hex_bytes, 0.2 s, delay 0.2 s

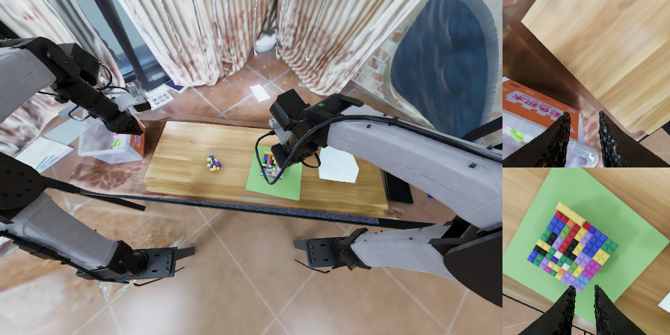R 113 455 226, -6 99 15, 92 -1 39, 19. L -376 434 325, 14 99 10, 66 -2 -75, 28. Camera 555, 1 92 40, 100 -2 0

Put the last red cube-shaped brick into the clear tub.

800800800800800800CB88B28A78597CB7CD994B26
